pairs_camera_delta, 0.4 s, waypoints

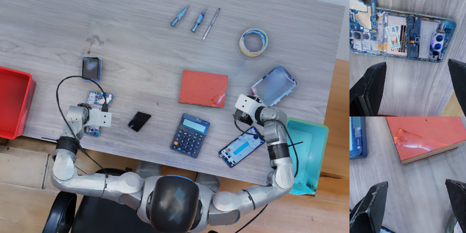R 218 -32 1406, -52 -22 83, 45 -89 5, 58. L -296 7 1419, -1 6 100, -9 99 -6, 59. Camera 1498, 0 -5 -100

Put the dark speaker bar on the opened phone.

R: position x=-1 y=+4 z=-7 rotation rx=-0.4 ry=-0.5 rz=-0.4 grip=+2 | L: position x=+0 y=+0 z=+0 rotation rx=+0.0 ry=+0.0 rz=+0.0 grip=+1
